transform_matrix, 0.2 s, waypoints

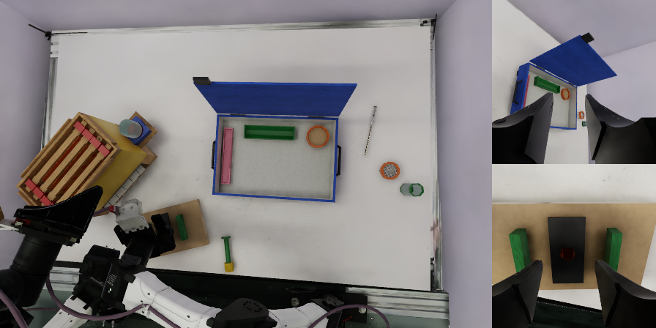R 176 152 71, 46 13 -88, 28 -96 1, 61. L 295 151 376, 94 -26 -20, 2 -56 83, 36. Camera 327 -194 896, 5 13 -99, 4 -99 -13
right matrix: 0.841 0.285 0.461 0.176 0.256 -0.959 0.125 0.152 0.477 0.013 -0.879 0.071; gripper: 0.061
left matrix: 0.329 0.024 0.944 0.295 0.784 -0.565 -0.259 0.151 0.527 0.825 -0.205 0.376; gripper: 0.036

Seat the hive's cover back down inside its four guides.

right matrix: 0.840 0.286 0.461 0.176 0.252 -0.958 0.135 0.152 0.481 0.003 -0.877 0.077
left matrix: 0.329 0.023 0.944 0.295 0.783 -0.566 -0.259 0.151 0.529 0.824 -0.204 0.376; gripper: 0.037
